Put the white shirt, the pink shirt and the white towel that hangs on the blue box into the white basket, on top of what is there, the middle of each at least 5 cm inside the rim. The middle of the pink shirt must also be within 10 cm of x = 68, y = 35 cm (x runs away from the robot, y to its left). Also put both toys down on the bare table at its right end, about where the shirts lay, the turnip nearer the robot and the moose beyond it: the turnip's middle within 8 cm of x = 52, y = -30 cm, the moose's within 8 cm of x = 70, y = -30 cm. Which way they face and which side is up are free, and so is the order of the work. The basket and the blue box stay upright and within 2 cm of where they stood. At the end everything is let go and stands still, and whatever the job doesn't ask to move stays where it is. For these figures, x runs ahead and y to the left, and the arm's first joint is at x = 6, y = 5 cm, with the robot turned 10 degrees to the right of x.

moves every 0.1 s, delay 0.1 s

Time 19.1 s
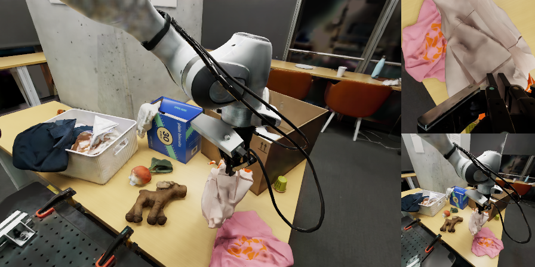C532 R524599358501600504439497579010e428482306

R415451521495505506491
R411458525495505506491
R409464526494505506491
R410467526494505507491
R412469526494505506491
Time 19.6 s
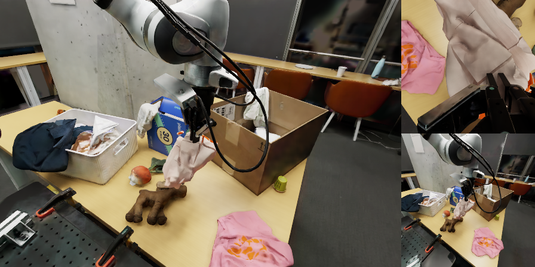C532 R497584375493600504442493581010e415473303

R414469526494506506491
R415469526495506506491
R416469526495506506491
R416470527495506507491
R416471529495506507491
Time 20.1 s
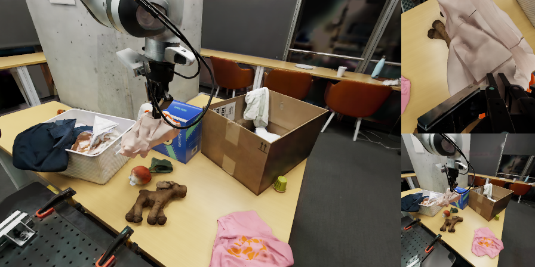C532 R466576393485599502444490583010e406469303

R417474531496507507491
R418476533496507507491
R419479534495506507491
R419481534495506507491
R420486536495506507491
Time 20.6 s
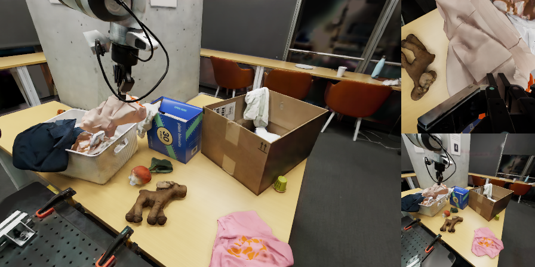C532 R434569410476597502449486585010e400469306

R421490537495506507491
R422494538494506507491
R422495539494506507491
R422496540494506507491
R422496541494506506491
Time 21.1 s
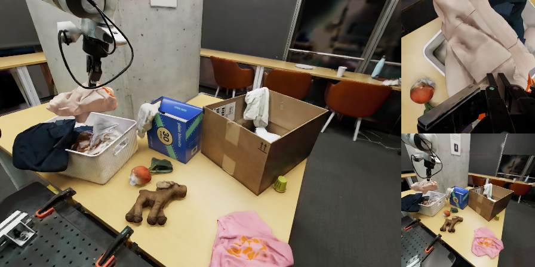C532 R403568428467595502453482587010e396472314

R422496541494506506491
R422497542494505505491
R430508538494505505491
R437519535494505505491
R461530522494504504491
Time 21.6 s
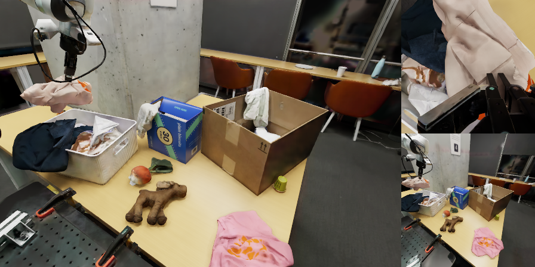C532 R372569444460592502458480588010e392481325

R482537513495504502491
R496534506497504500491
R501529502498503499491
R500523499498502499491
R499520497
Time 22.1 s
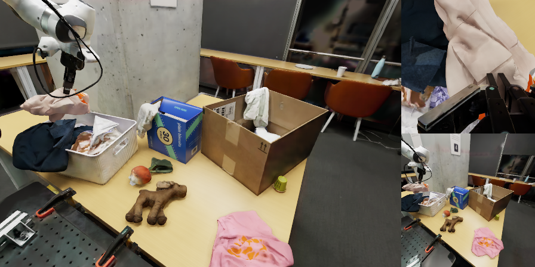C532 R366584450457590500461481590010e391490334

R499512497
R498504496
R498499495
R498495495
R498495495
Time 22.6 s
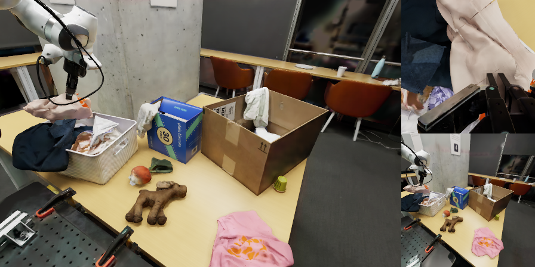C532 R366590450457590500461482590010e391492336

R498495495
R498495495
R499495495
R500496495
R501497494
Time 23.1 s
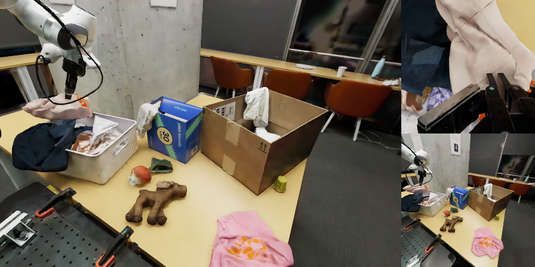C532 R365589450457590500461481590010e391492335

R502499494
R502500494
R501501494
R501501495
R500501497
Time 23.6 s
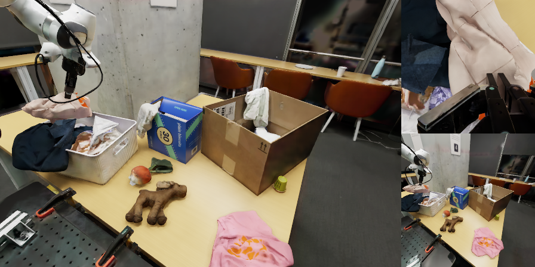C532 R365588449458591499461482590010e391491335

hold
hold
hold
hold
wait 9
R500500500500500500531
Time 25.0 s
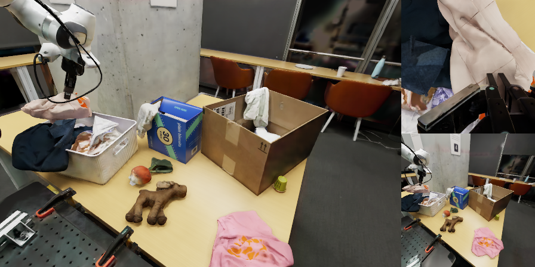C532 R365588449458591499461483591010e391491335

R500500500500500500531
R500500500500500500530
R500500500500500500521
R500500500500500500512
hold
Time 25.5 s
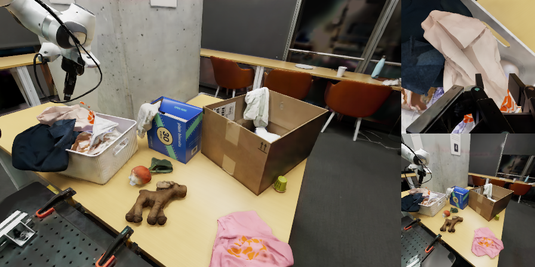C532 R365588449458591499461483591039e391491335

hold
hold
hold
hold
hold
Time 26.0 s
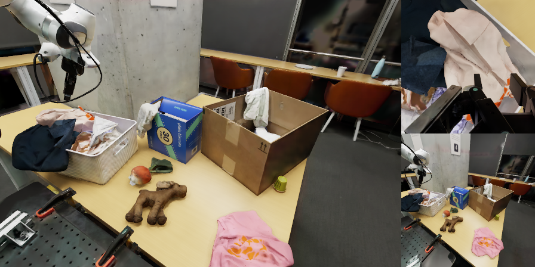C532 R365588449458591499461483591041e391491335

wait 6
R507486501
R515472501
R532452502
R547437503
R557449505507491497540
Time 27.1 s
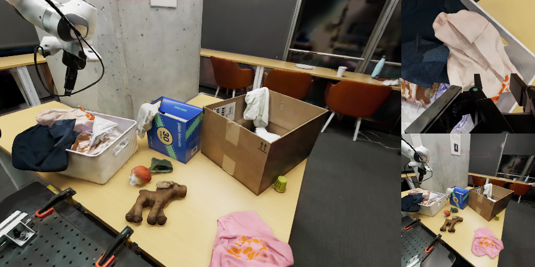C532 R369580448457590499461483591041e392489333

R561468506514480494540
R563495507519471492540
R563514507522466491537
R565524508524464491529
R566528509525463491519
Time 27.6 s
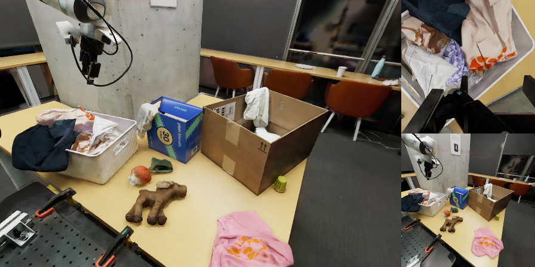C532 R393570449463593505439472574074e398486329

R565528509525463491510
R565527509526463490500
R565527511526463490500
R565528511526463490500
R565528512526463490500
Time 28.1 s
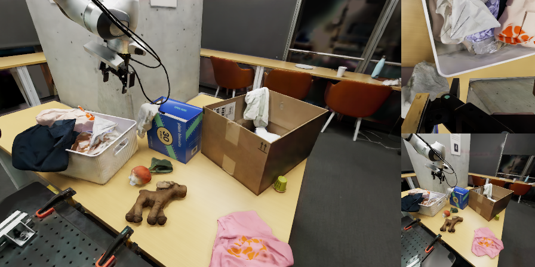C532 R418579450468593517412464530089e407487327

R565527513527463490500
R564527514527463491500
R564526515527463492500
R561523518527465493500
R560520521526467493500
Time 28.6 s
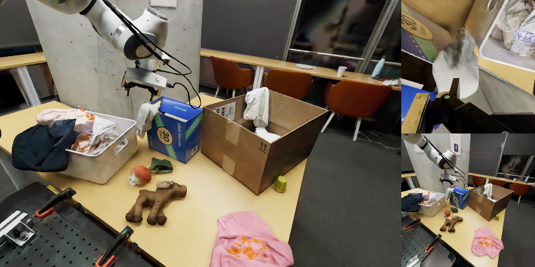C532 R442588450467590528406473478089e419492326

R542513522521478496500
R525508522514487498500
R510502521510494499500
R503499519507496500500
R502498516506497500500
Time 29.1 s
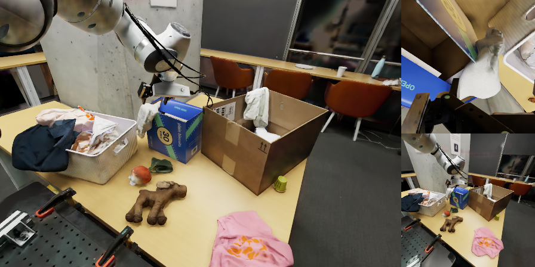C532 R454593451464587534413482454089e428500326

R505499514506498500500
R505501511505499500500
R505502508503500500500
R503502505
R501500503
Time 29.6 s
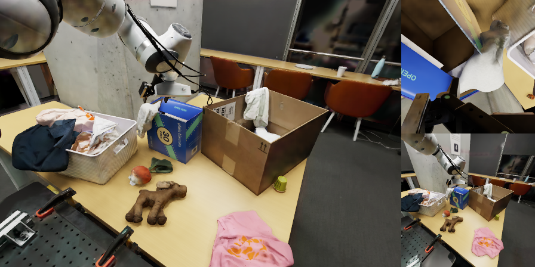C532 R454593455463585537414484451089e428502327

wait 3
R500499498
R500500498
R500500498
R500500498
R500500498
R500500498
R494512505500503500500
R488523512499505500500
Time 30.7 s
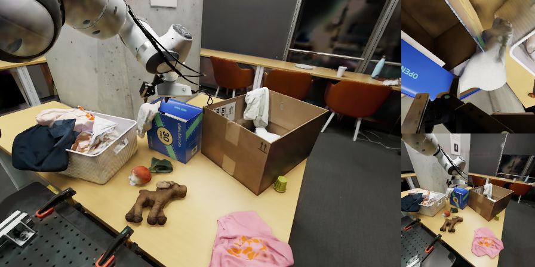C532 R455593456463585538414485451089e428503327

R483535517499505500500
R480543520499504500500
R482545520
R486543519
R491536519
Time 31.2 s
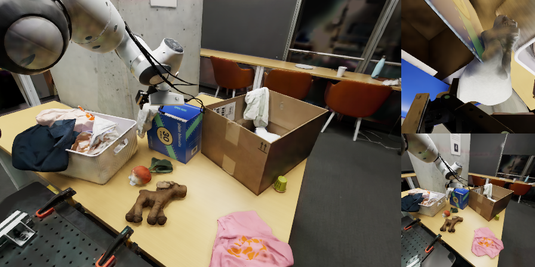C532 R448604461464585539413485454089e427508331

R494530518
R497520514
R500512511
R502506508
R504503506
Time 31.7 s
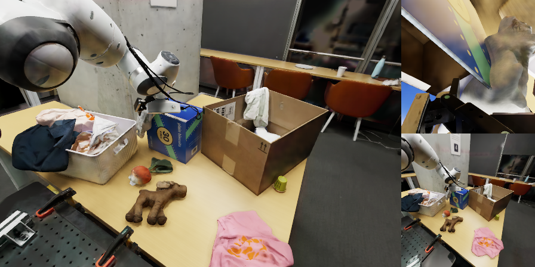C532 R445613465464584540413484454089e426515335

R503503504
R503503503
R502504502
R501504501
R501503500
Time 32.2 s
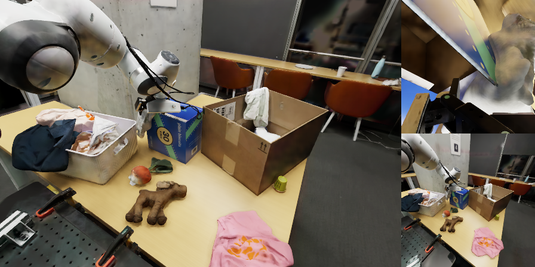C532 R445613466465584541412485456089e426516336

R501501499
R500500498
R500500497
R499500497
R499500497
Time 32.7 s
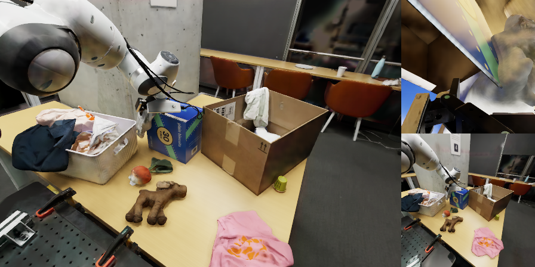C532 R446614466466585540412485456089e426517336

R499499498
R499499498
hold
hold
hold
R500499499500499500460
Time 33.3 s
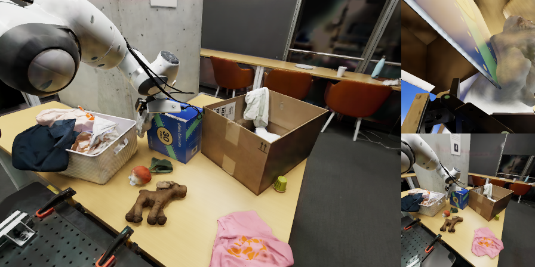C532 R445614466465585540412485456089e426517336

R500499499500499500460
R500499499500500500460
R501500500500500500460
R501501501500500500460
R501501501500500500460
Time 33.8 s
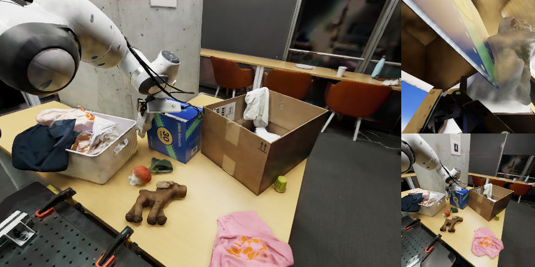C532 R445613465465585539412484455071e426517336

R500501501500500500460
R500501501500500500460
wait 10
R500489500
R499478499
R498463497
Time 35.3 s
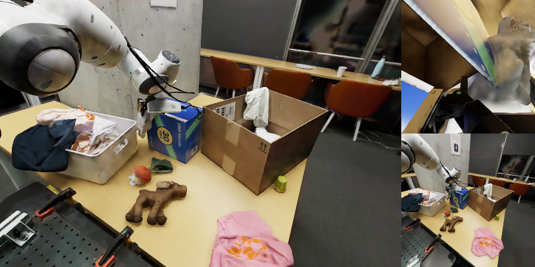C532 R445613465465585539412484455070e426516336

R496448495
R491427489
R487411483500500500460
R478404472499500500460
R471403462499500501460
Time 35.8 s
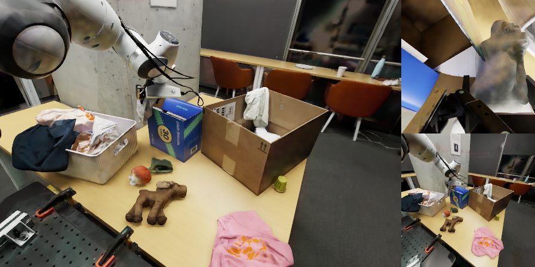C532 R445595467465585540412485455065e424508333

R460424452491506508460
R451446444484512516460
R441471440479518523490
R436486439477521526490
R433496438476522528490
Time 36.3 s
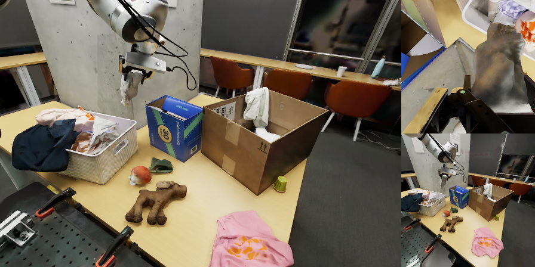C532 R431571457458585533411468468064e418490324

R431499438476523528490
R437505441475523528490
R443510445475523528490
R456533454482517520490
R466554462490511512490
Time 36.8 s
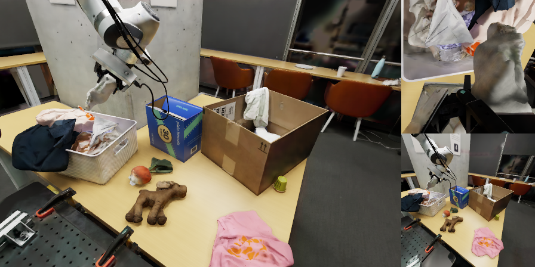C532 R409575441438576522423436505063e416484319

R478563472495507506490
R486564483499505503490
R491552490501503502490
R494540495503503502490
R495530497503502502490
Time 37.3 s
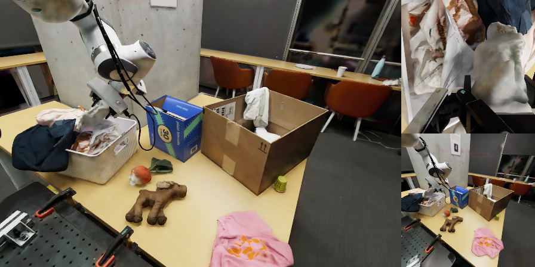C532 R403598434435573519428432516063e418487322

R496524498503502501490
R496514498503502501490
R498509499503502500490
R499507499503502500526
R499507499503502500526
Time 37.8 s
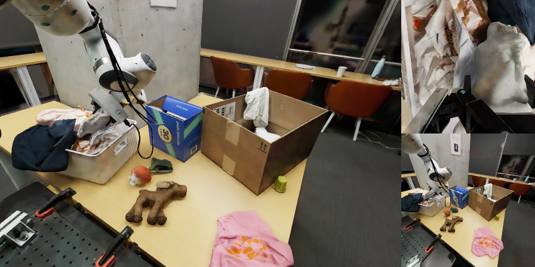C532 R403604433433572519430431516063e420491324

R499507499503502499526
R498505498503501500520
R496502497502501500511
R496498496
R497495496
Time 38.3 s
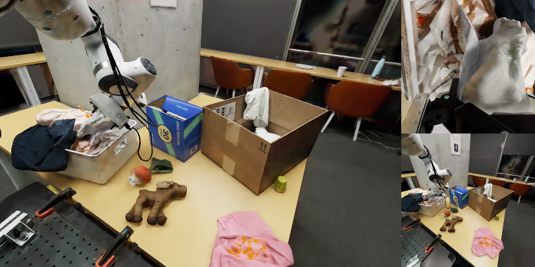C532 R403607434434572522429431515089e420491324

R497495496
R497494496
R498495497
R500497498
hold
